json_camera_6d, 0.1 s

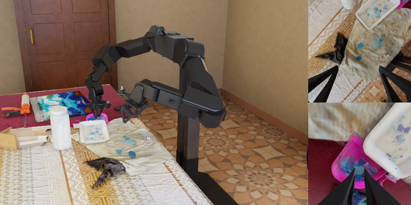R -342 81 2011, -1 94 34, -59 27 -76, 20. L -107 67 1545, -35 80 49, 47 -30 83, 99. Base. Camera 805, 0 -94 -34
{"right": {"position": [-0.342, 0.081, 2.011], "rotation": [0.808, 0.207, -0.552, -0.589, 0.268, -0.762], "gripper": 0.020}, "left": {"position": [-0.107, 0.067, 1.545], "rotation": [-0.810, -0.521, 0.269, 0.471, -0.304, 0.828], "gripper": 0.099}, "base": [0.000, 0.000, 0.000]}

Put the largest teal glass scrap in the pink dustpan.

{"right": {"position": [-0.342, 0.086, 2.014], "rotation": [0.809, 0.206, -0.551, -0.588, 0.266, -0.764], "gripper": 0.019}, "left": {"position": [-0.107, 0.067, 1.545], "rotation": [-0.810, -0.521, 0.268, 0.470, -0.305, 0.829], "gripper": 0.099}, "base": [0.000, 0.000, 0.000]}
